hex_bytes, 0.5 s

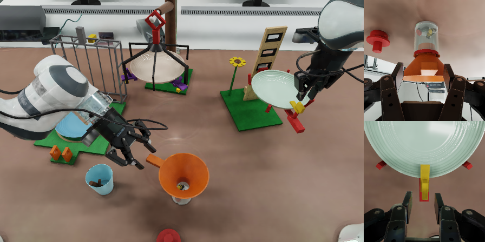R 381 466 502, 1 100 0, 97 -1 23, 30. L -82 582 354, 67 65 -35, 45 1 89, 56. Camera 728, 2 76 65, 100 -3 0

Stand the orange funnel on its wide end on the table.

800800800800800800A618047FF897800800800578
